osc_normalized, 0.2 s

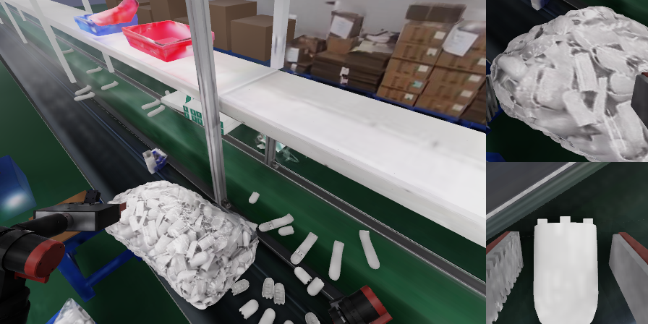R 275 -325 18, 10 -46 -88, -98 -21 0, 47. L 512 382 311, 76 0 -65, -1 -100 -1, 70. Base. Camera 104 -2 828, 75 1 -66, 0 -100 -1

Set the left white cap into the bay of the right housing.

[0.000, 0.000, 0.000, 0.000, 0.000, 0.000, -0.19, 0.000, 0.000, 0.000, 0.000, 0.000, 0.000, -1.00, 0.000, 0.000, 0.000]
